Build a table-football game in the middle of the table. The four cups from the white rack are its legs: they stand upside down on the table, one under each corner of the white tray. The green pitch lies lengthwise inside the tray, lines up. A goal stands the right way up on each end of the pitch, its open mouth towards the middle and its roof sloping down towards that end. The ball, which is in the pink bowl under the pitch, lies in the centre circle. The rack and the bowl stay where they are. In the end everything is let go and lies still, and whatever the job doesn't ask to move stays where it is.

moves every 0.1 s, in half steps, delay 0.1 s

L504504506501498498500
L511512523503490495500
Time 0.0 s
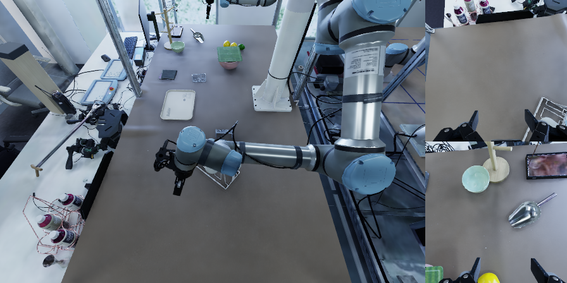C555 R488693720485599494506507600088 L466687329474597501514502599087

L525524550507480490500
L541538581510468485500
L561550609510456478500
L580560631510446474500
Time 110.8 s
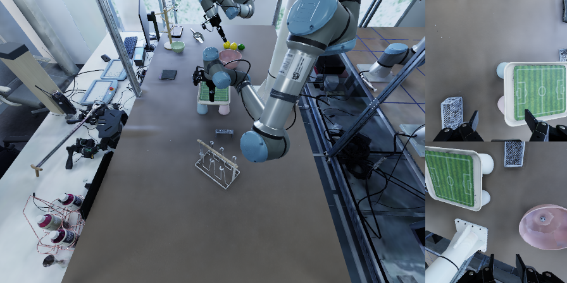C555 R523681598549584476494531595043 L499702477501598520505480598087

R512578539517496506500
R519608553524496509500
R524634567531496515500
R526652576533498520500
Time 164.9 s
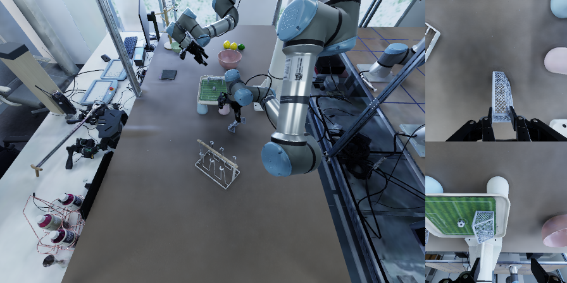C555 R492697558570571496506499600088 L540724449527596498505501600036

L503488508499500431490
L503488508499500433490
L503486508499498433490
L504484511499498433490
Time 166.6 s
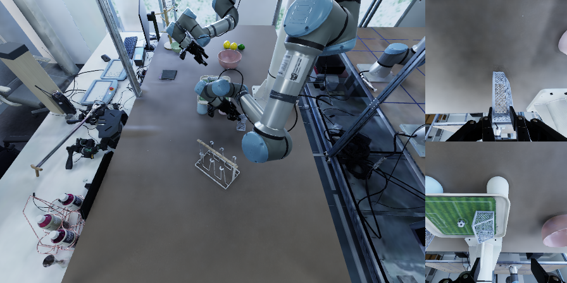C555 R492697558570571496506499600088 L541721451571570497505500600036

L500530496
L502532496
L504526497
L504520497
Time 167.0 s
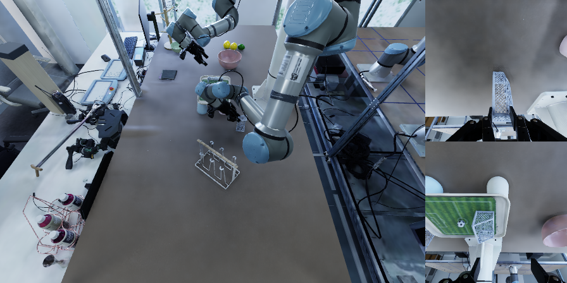C555 R492697558570571496506499600088 L540724451570572497505500600036

L503514499498500499520
L503508499498500499520
L503506499498500499520
L503504499500500500520
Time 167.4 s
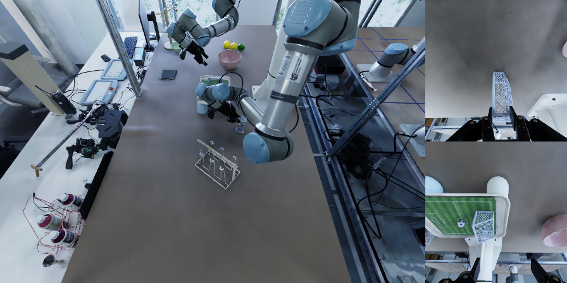C555 R492697558570571496506499600088 L540725450570572497504500600036

L504502500500500500520
L503502499500500500506
hold
hold
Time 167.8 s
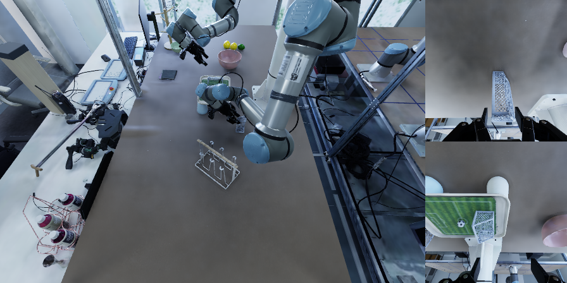C555 R492697558570571496506499600088 L541726450570572497504500600055

hold
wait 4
L504494506500516500533
L506488510500532500533
L511482514500546500533
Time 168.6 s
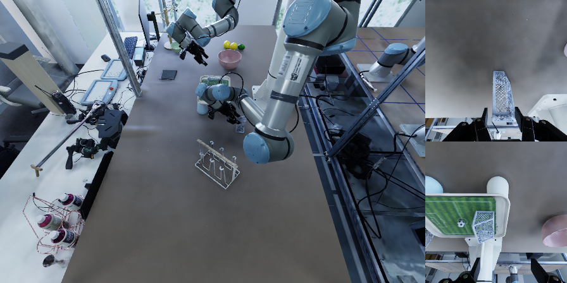C555 R492697558570571496506499600088 L541726450569572495507501600055

L512478517501556498533
L514476518501562498526
L512476517501564498512
L512480517500566500500
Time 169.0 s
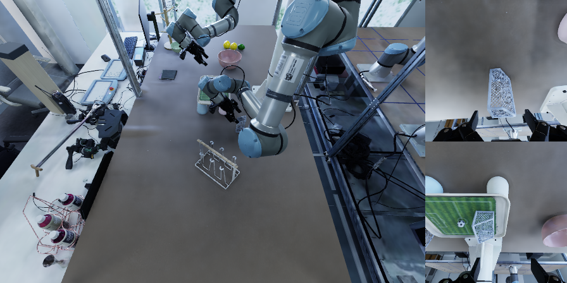C555 R492697558570571496506499600088 L542723452567572479530500595088

L512486517500566500500
L510490516498566499500
L510492516498564499500
L508494515498564499500
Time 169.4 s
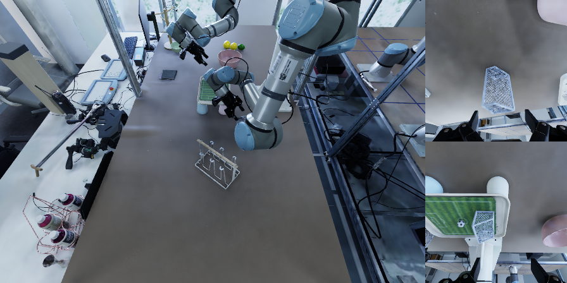C555 R492697558570571496506499600088 L544722454558571461555501584088

L508494515500564500500
L506496512500550500500
L506496512500548500500
L506496512500548500500
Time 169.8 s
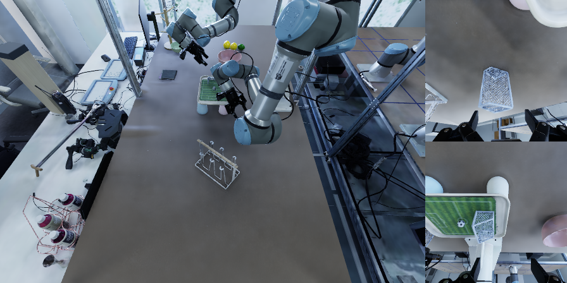C555 R492697558570571496506499600088 L545721455547571448573501568088

L505496509500540500500
L504496511501542498500
L504496511501542498500
L503496508501540498500
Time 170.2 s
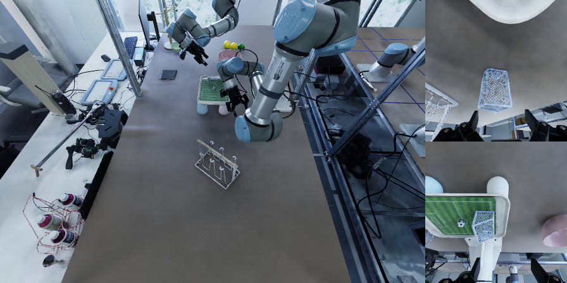C555 R492697558570571496506499600088 L546721456538571441584501554088

L503496508500542500500
L503494508500540500500
L503494508500540500500
L501496507500532500500
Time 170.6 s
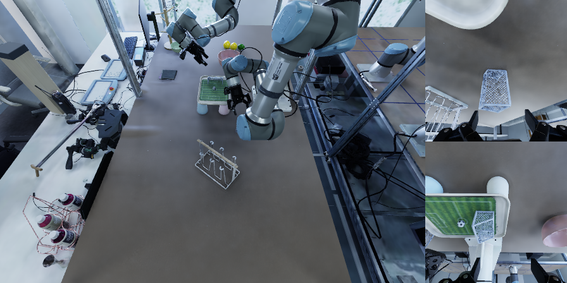C555 R492697558570571496506499600088 L546720457527571435592500539088

L501496507500538500500
L501494507500544500500
L503494508500554500500
L502492510500560500500
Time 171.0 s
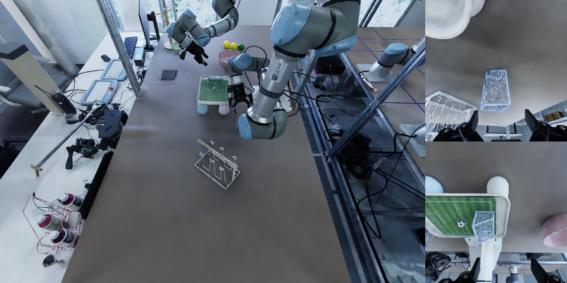C555 R492697558570571496506499600088 L546720457516571431597500523088

L500492509498562499500
L498490508498564499500
L500494504498548499500
L499496502500534500500
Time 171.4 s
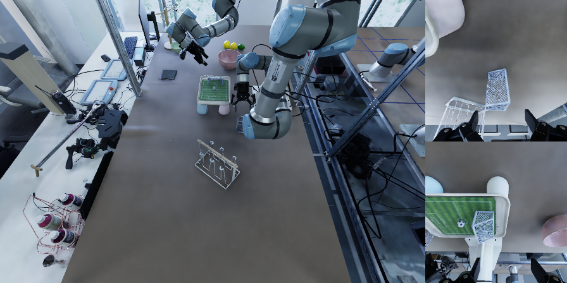C555 R492697558570571496506499600088 L546719458500571429600500501088

L499498502500520500500
L500498500500510500500
hold
hold
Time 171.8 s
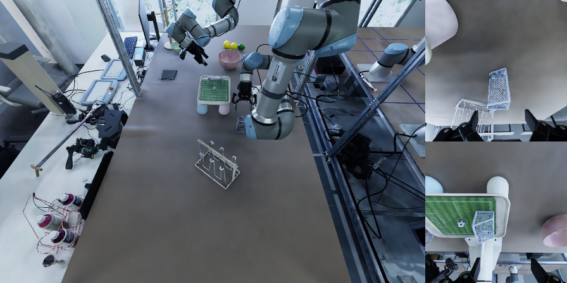C555 R492697558570571496506499600088 L546718458492571430599500490088

hold
hold
hold
hold
L497508492500498500481
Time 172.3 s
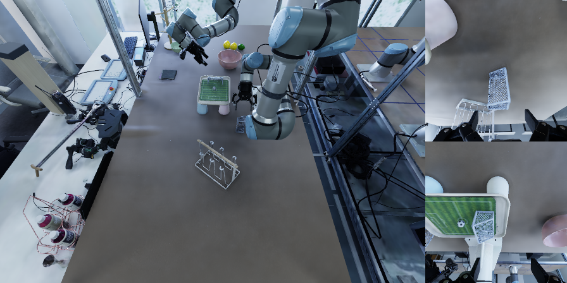C555 R492697558570571496506499600088 L546718458492571430599500489088

L495516482501498498481
L491522476501498498481
L490528471
L489530466500498500488
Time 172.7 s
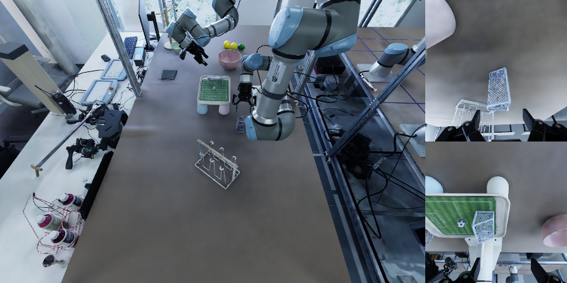C555 R492697558570571496506499600088 L546720456493571430599500489069

L489532466
L492534465
L492534465
L492534465
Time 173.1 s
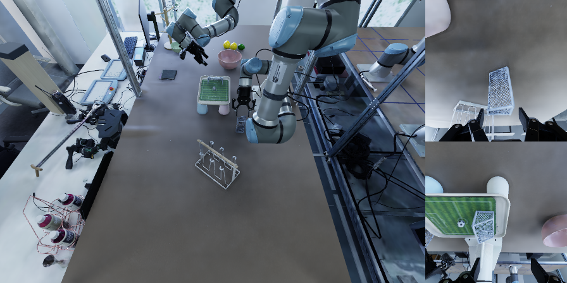C555 R492697558570571496506499600088 L545724452493571430599500490069

L495526473500498500460
L495518482500498500460
L496510489500498500460
L498506495
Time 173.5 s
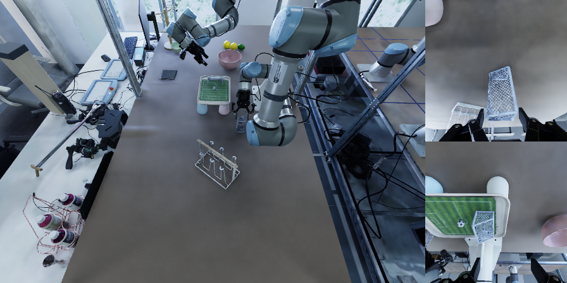C555 R492697558570571496506499600088 L544727449493571430600500490062

L497502496500500500460
L498502499500500500460
L498502499500500500460
L498502499500500500460
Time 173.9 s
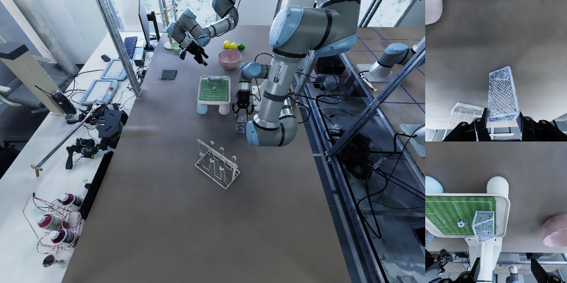C555 R492697558570571496506499600088 L544727449494571430600500490055

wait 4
L498496499
L498490499
L492472512511490510490
L484452525521480517490
L478434538530470525490
L471422546536464531490
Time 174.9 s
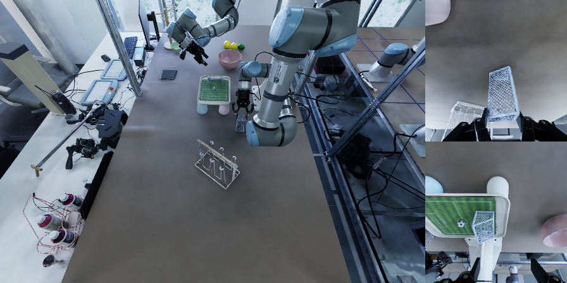C555 R492697558570571496506499600088 L543723451494574433600504495055

L470414550539462534490
L469412552541460535490
L470412550541460535490
L470414550541460535490
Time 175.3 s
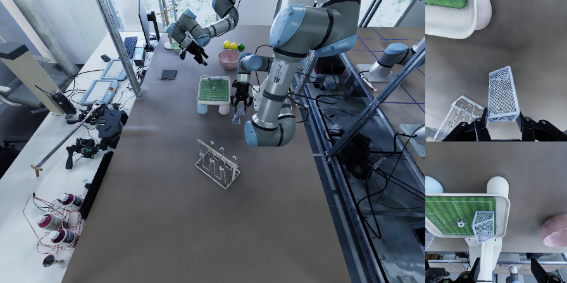C555 R492697558570571496506499600088 L540713457492583444598517512055

L471418546543460536490
L474420545542460538490
L474426541542460538490
L476432537542460538490
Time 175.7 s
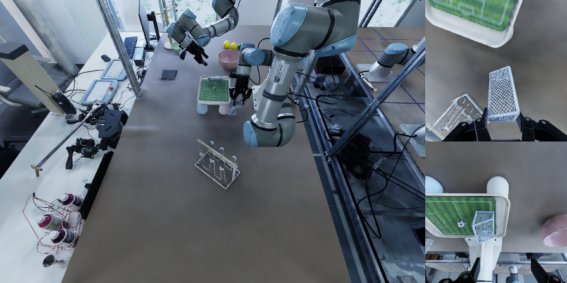C555 R492697558570571496506499600088 L537704462487590458591528532055

L478442532541460535490
L480450528541460535490
L486464520532470526490
L493476514522478519490
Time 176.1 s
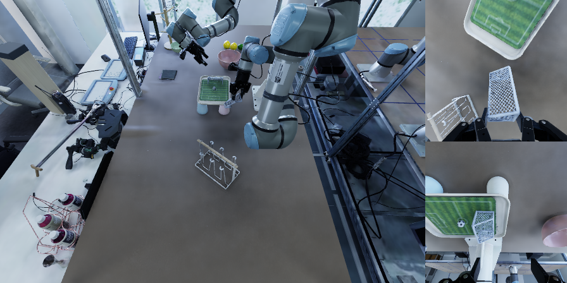C555 R492697558570571496506499600088 L534697466480593471579533551055

L496486509513488510490
L497494505506494505490
L499498502
hold
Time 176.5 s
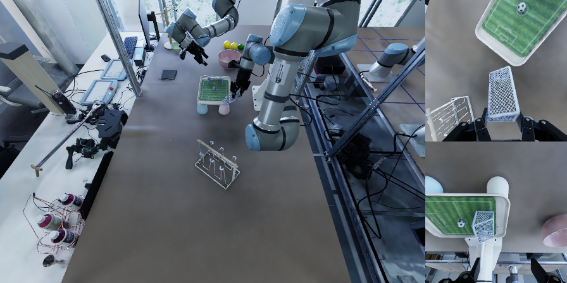C555 R492697558570571496506499600088 L534696467477594474575534556055

hold
hold
hold
hold
